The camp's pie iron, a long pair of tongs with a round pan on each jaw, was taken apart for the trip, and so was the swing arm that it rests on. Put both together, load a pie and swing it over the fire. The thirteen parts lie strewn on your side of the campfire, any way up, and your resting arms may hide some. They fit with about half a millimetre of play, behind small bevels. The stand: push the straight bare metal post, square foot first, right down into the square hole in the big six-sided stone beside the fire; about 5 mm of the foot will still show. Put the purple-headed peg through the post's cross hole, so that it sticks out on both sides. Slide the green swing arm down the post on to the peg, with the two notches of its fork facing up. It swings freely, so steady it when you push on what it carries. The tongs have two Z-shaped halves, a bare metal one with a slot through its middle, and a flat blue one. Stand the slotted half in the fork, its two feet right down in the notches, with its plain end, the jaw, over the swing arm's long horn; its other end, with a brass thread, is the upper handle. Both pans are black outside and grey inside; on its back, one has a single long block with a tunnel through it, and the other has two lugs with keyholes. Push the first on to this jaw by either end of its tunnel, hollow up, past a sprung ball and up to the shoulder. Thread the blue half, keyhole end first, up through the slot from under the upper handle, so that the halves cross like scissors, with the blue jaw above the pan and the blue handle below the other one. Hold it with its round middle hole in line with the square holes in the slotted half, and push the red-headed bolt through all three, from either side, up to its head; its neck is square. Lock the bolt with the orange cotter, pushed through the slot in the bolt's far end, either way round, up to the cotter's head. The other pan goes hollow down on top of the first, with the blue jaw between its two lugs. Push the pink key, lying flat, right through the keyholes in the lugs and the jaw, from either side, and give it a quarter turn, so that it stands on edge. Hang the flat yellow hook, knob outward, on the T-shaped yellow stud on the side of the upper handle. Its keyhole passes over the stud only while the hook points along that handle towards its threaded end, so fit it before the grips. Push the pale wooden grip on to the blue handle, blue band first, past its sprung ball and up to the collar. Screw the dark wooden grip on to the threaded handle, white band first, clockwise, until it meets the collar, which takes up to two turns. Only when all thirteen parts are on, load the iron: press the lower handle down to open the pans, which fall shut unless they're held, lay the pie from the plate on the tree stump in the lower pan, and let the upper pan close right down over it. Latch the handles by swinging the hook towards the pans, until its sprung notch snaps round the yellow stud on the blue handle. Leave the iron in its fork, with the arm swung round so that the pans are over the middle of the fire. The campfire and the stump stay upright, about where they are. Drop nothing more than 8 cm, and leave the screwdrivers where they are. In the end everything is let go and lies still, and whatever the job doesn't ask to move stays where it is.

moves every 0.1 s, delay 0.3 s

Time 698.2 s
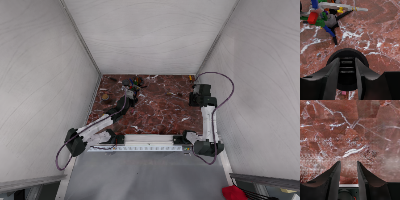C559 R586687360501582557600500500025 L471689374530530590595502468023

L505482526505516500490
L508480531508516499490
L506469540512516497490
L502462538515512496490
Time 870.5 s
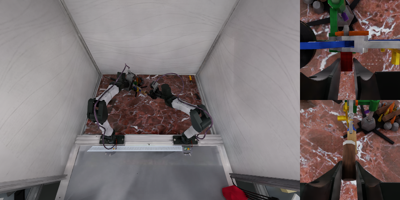C559 R502697391420529552554495584020 L462705411537569562585502447016

hold
R498498502
R496497505
R496497505
R494497507
R492499508
R491502508
R492505508
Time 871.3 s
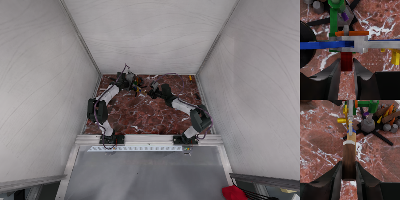C559 R501696392420528553554495584020 L462705411537569562585502447016

R493509506497500498490
R494510505497500498490
R494510504497500498490
R495511503497500498490
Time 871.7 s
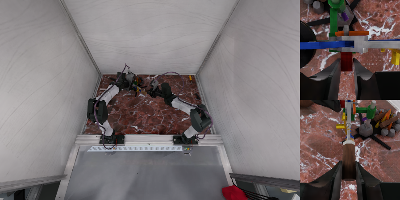C559 R500693393419526553554494584020 L462705411537569562585502447016

R495512503497500498490
R496511502497500498490
R497508500
R498503499
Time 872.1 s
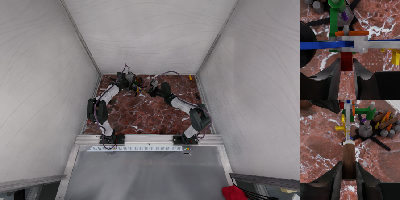C559 R500693394419526553554495584020 L462705411537569562585502447016

hold
hold
hold
hold
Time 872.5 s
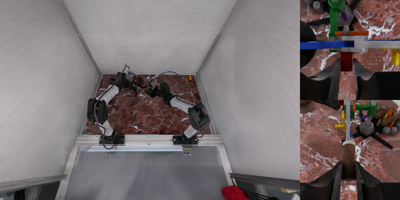C559 R499696394420528553554496584020 L462705411537569562585502447016

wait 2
R499500499500502499490
R498501499501503499490
R497501499501504498490
R497500500502504498490
R499500501502505498490
R499500501502505498490
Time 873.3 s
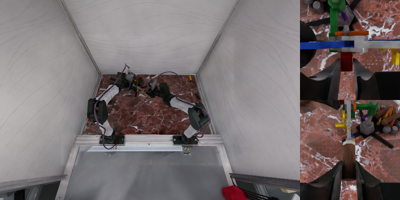C559 R498696394421529554555495583020 L462705411537569562585502447016

R500499501502504499490
hold
hold
hold
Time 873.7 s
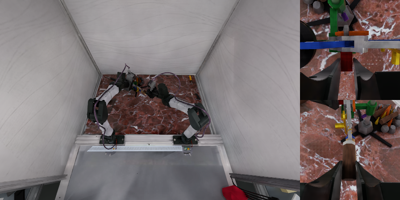C559 R497696394424530557558493581020 L462705412537569562585502447016

hold
hold
hold
hold
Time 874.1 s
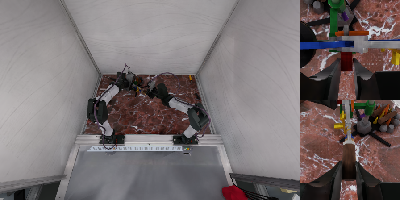C559 R497697394425530558559492580020 L462705412537569562585502447016

R499496500
R498494500
R496493501
R495493503
R493494504500498501490
R493496507500497502490
R491499508499495503490
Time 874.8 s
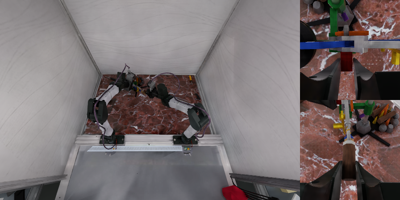C559 R497696394425530559559492580020 L462705412537569562585502447016

R491500509499494504490
R493498508499494504490
R491497506500494504490
R491498506500494504490
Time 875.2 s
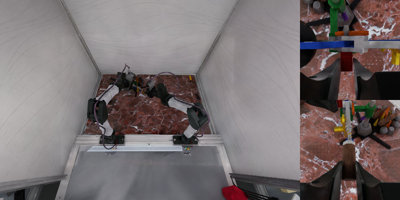C559 R495696395424530558559492581020 L462705412537569562585502447016

R492498505500495503490
R492498506500496503490
R492498505499496503490
R493499506500497502490
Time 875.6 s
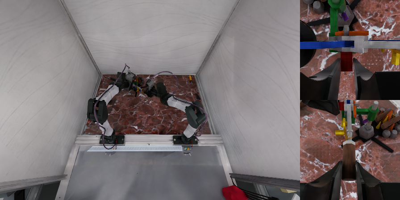C559 R493696396422528556556494582020 L462705412537569562585502447016

R496499505500498502490
R497499503
R498498503
R498499503
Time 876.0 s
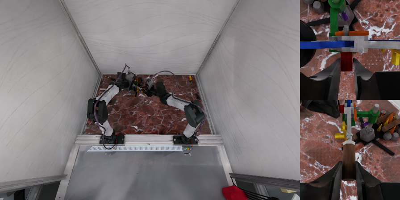C559 R492696398421528555556495583020 L462705412537569562585502447016

R498499503
R498499503
R499498502
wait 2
R499498499
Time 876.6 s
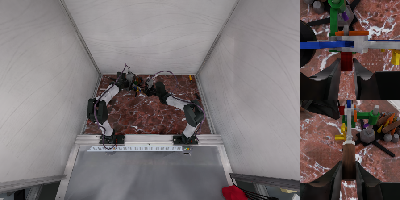C559 R491697398420527554555495583020 L462705412537569562585502447016

hold
hold
R500499500500500500519
R500499500500500500519
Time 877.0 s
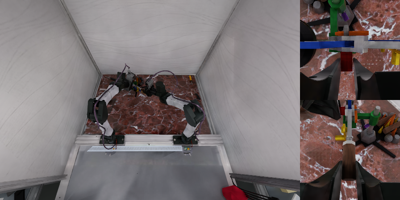C559 R491696398420527553554495584020 L462705412537569562585502447016

R500499500500500500518
R502501501
R503502501
R503502501
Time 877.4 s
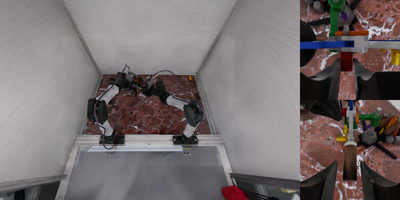C559 R491696398419526552553496585038 L462705412537569562585502447016

R502502501
R503504501503501505500
R503506500507500511500
R504509499510500516500
R504511499512499519500
R502504501529497503500
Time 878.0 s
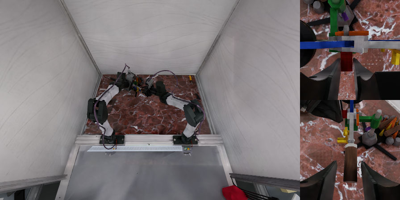C559 R491695398418522553553495585038 L462705412537569562585502447016

R501495501546496486500
R500487500560495472500
R500488499568496463500
R500495497570497458500
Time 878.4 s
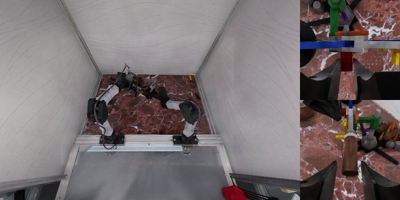C559 R492701398417510554553490584038 L462705412537569562585502447016

R501501497571499455500
R503503499572500454500
R503506499572501453500
R503507498553501465500
